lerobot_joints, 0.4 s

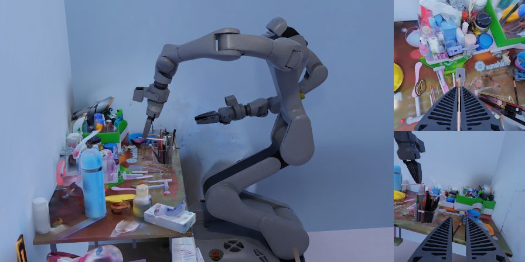R joints -142 -1 3 -131 -8 25 4, 320 -207 143, 98 11 -13, 14 -98 17, 29. L joints -41 38 121 -94 -155 38 42, 583 77 179, 29 -17 -94, -22 -97 11, 4. Camera 556 1842 838, -10 -93 -34, -99 11 0
{"right_j1.pos": -142.4, "right_j2.pos": -1.2, "right_j3.pos": 3.3, "right_j4.pos": -130.9, "right_j5.pos": -8.2, "right_j6.pos": 24.8, "right_j7.pos": 3.8, "right_grip.pos": 24, "left_j1.pos": -41.4, "left_j2.pos": 38.3, "left_j3.pos": 120.6, "left_j4.pos": -93.7, "left_j5.pos": -154.5, "left_j6.pos": 38.3, "left_j7.pos": 41.8, "left_grip.pos": 3}

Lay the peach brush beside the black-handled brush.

{"right_j1.pos": -142.4, "right_j2.pos": -1.2, "right_j3.pos": 3.3, "right_j4.pos": -130.9, "right_j5.pos": -8.2, "right_j6.pos": 24.8, "right_j7.pos": 3.8, "right_grip.pos": 25, "left_j1.pos": -42.6, "left_j2.pos": 37.2, "left_j3.pos": 115.2, "left_j4.pos": -97.3, "left_j5.pos": -157.3, "left_j6.pos": 38.5, "left_j7.pos": 44.1, "left_grip.pos": 0}
